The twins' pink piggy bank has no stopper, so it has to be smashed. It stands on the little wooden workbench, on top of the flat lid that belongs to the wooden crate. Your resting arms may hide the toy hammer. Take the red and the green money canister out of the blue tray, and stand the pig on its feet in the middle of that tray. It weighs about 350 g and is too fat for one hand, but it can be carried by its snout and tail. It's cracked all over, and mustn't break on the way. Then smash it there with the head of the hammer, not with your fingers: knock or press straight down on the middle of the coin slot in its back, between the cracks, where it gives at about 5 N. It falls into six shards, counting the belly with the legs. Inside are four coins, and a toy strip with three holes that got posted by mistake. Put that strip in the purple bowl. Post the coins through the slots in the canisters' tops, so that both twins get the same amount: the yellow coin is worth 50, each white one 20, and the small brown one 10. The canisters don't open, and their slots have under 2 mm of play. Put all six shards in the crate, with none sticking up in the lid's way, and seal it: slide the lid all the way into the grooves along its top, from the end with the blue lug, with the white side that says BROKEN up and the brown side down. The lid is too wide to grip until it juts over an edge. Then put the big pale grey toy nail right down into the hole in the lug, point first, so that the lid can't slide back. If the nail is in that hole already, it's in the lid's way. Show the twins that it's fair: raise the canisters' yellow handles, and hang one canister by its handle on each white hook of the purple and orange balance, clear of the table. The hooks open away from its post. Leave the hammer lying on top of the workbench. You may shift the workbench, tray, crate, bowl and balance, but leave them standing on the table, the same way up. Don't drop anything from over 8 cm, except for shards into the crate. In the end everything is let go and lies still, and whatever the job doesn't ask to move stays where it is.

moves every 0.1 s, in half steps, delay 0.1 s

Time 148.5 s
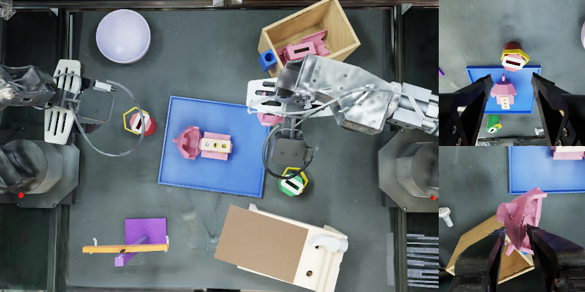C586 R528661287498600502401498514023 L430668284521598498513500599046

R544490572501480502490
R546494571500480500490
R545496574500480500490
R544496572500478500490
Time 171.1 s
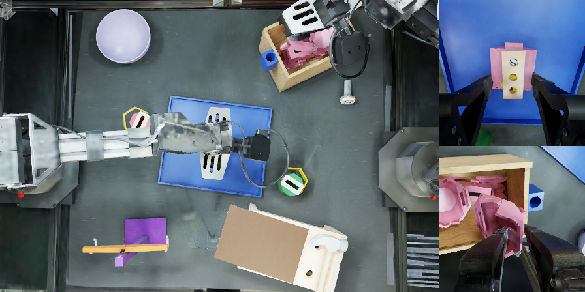C586 R534670325478597491411476461017 L488697269495600501508499600046

R500568497 L497518502
R502554496 L498516501
R502544496 L498514501
R503540495 L497514502
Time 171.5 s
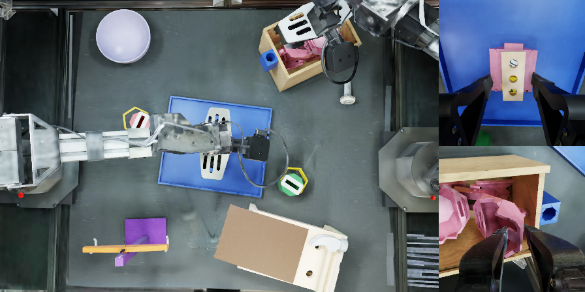C586 R534681325478597491411476461017 L488698269496600501508499600046

R502534496 L498514501
R501530494 L497514502
R501522494 L497512502
R502522496 L497510502
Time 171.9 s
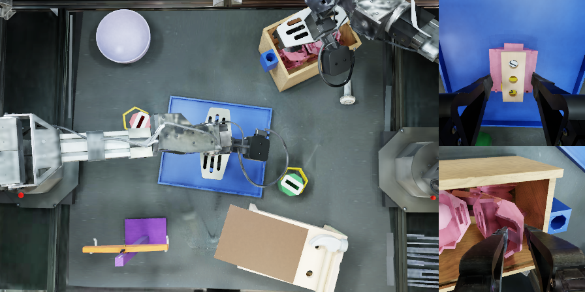C586 R534686325478597491411476461017 L488698269495600501508499600046

R501522494 L498506501
R502522496
R501516494
R502512496
